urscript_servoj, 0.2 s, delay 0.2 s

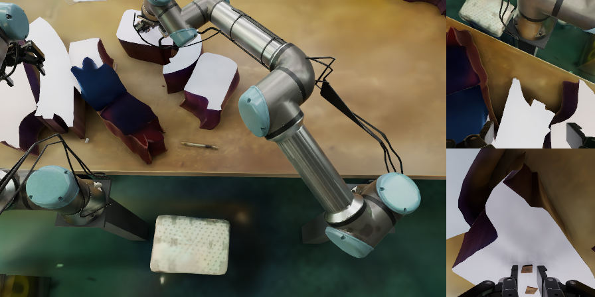R joints 132 -25 32 -128 -90 0, 647 297 125, 37 34 -86, -68 74 0, 27. L joints 90 -108 111 -83 -95 -25, 308 579 280, -19 -9 -98, -43 90 0, 88. Camera -220 -11 1075, 37 2 -93, 2 -100 -1
servoj([2.3071, -0.4339, 0.5655, -2.2267, -1.5679, -0.0044]) # right
rq_move(178) # right
servoj([1.5680, -1.8865, 1.9439, -1.4411, -1.6592, -0.4313]) # left
rq_move(0) # left

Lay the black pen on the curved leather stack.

servoj([2.3144, -0.5211, 0.6872, -2.2602, -1.5707, 0.0001]) # right
rq_move(174) # right
